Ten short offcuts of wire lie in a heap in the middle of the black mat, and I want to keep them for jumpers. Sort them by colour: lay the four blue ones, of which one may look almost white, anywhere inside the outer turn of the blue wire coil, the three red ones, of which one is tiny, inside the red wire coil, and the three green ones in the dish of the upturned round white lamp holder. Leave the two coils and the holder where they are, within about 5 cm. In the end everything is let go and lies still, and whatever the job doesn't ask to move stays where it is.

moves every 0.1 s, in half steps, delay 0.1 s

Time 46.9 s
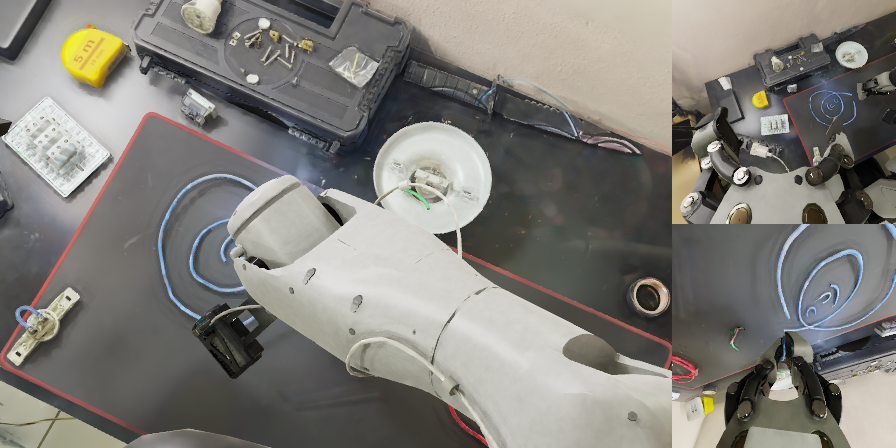C574 R482723299495599514437486576002e534618247 L414669332562557555566501425121e370677235

R403530539506518509498e448590506
R423554522502516510498
R455560505500508506498
R473560491496504506498
R491538493497502503514
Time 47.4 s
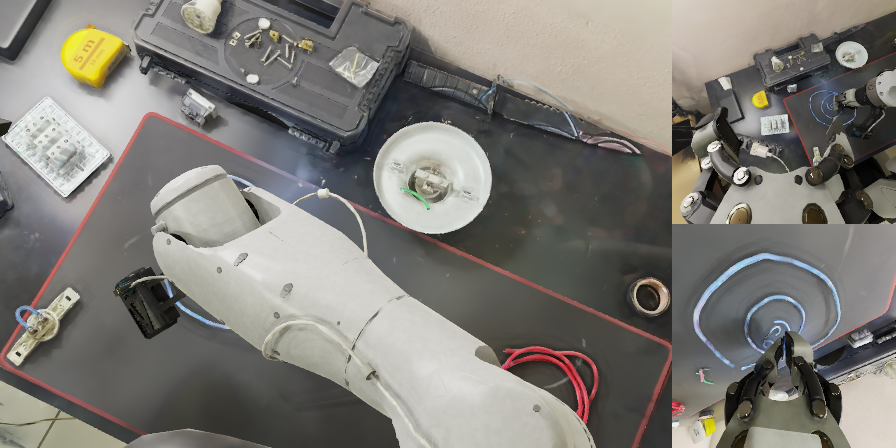C574 R465732308492597521447478582002e523639248 L414669332562557555566501425121e370677235

R493518492495502504509
R499504498498500501506
hold
R497502497
R497502497
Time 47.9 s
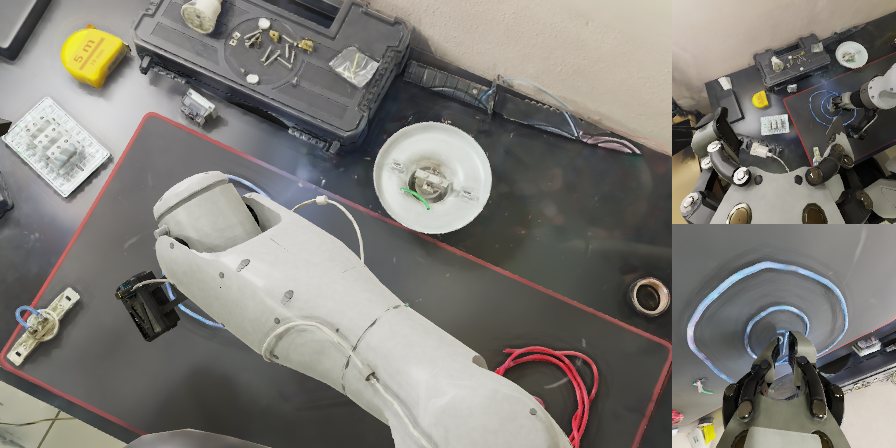C574 R464736307491598520448479583011e523644247 L414669332562557555566501425121e370677235

hold
hold
hold
R504476499500502500500
R506450498498504501500
R525440492496510500500
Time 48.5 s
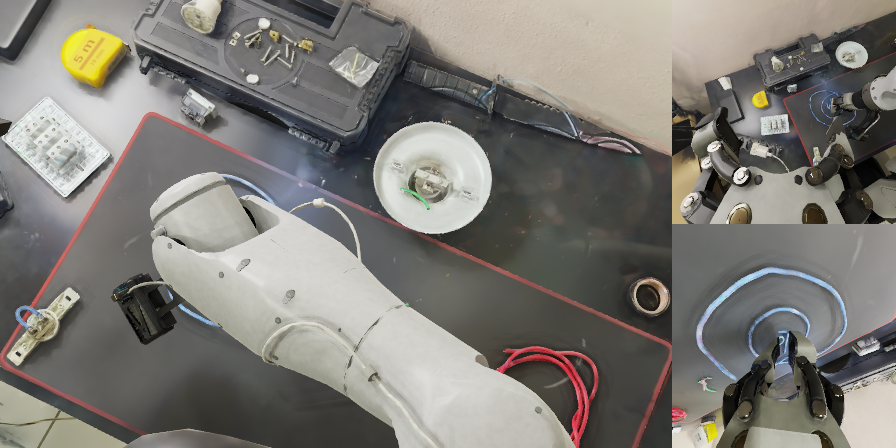C574 R463733306491598519449479583011e525643247 L414669332562557555566501425121e370677235

R544444487493518499500
R572464471488524498500
R594482460488526498500
R612496451488528496500
R618502446488530496500
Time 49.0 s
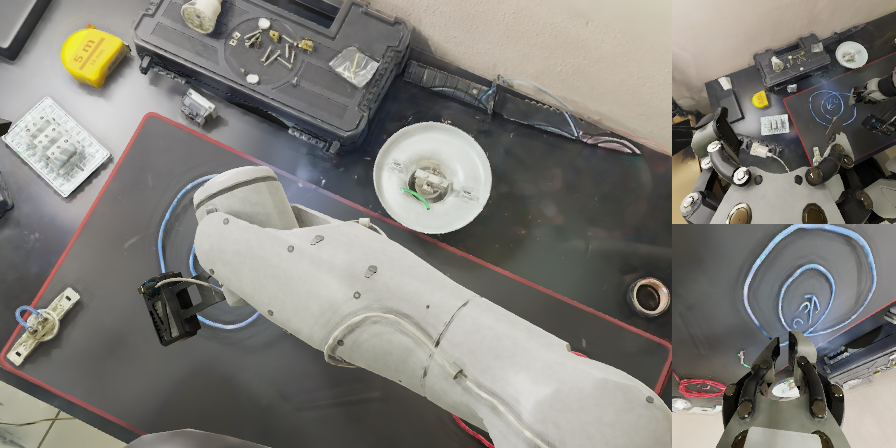C574 R478724298495599510465489593011e540636248 L414669332562557555566501425121e370677235

R613518448489528494500e594504475
R604532454489526494500e579518472
R571538461491520499500
R553536470493514499500
R526522483495506498500
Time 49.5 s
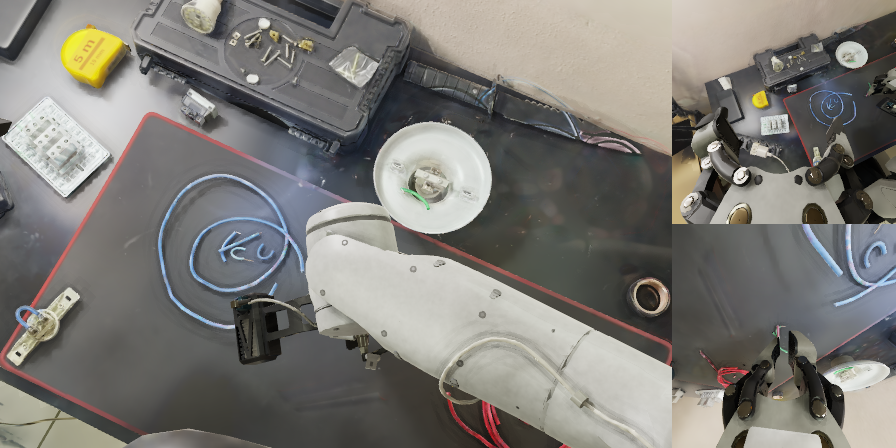C574 R501730286500600502485498599011e558636243 L414669332562557555566501425121e370677235

R510510494
hold
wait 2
R504512499500510500500
R504522500500518500500
R504522500500510500500
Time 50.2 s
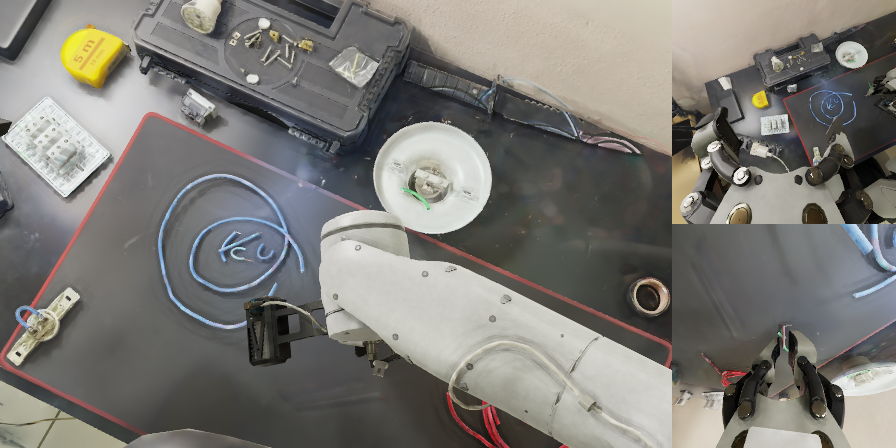C574 R503733285501600501491499600011e559638242 L414669332562557555566501425121e370677235

R502520499
R500514500
R499512498
R500506500500502500489
R500502500500502500489
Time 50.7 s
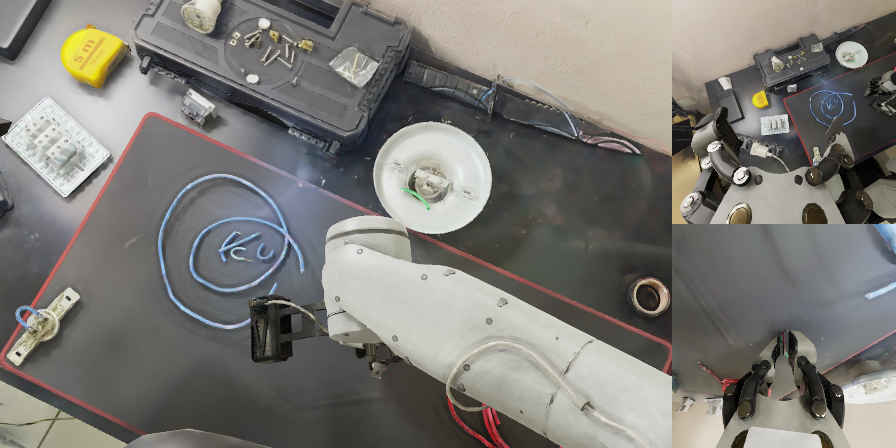C574 R504737285501600501494499600007e559640242 L414669332562557555566501425121e370677235

hold
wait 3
R500488500
R500476500
R500456504
R502444506
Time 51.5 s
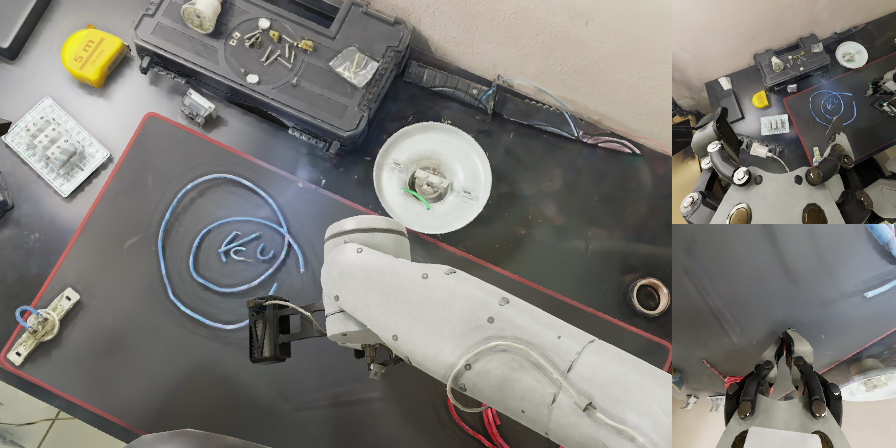C574 R504734284501600500495500600003e559639242 L414669332562557555566501425121e370677235

R502462506
R502484506
R501496502
R501496502
hold
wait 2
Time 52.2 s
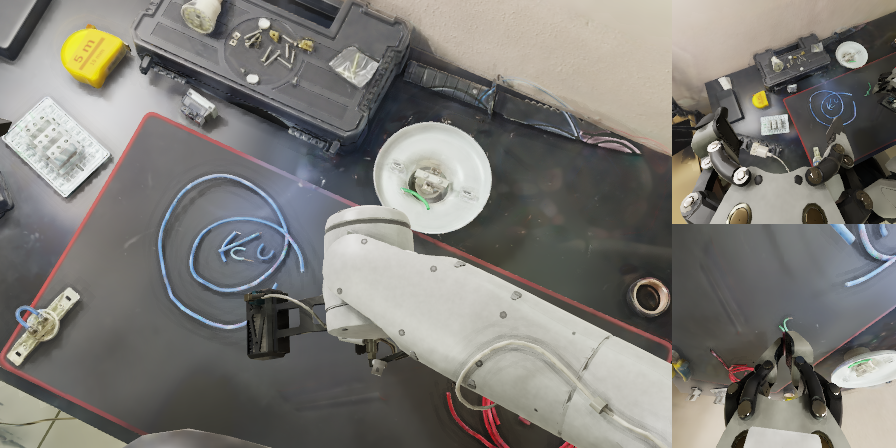C574 R504729285501600501495499600003e561635241 L414669332562557555566501425121e370677235

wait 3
R523498488500498500498
R547496477500496500498
R583496460500496500498
R608498448500496500498
R623500442499496498498
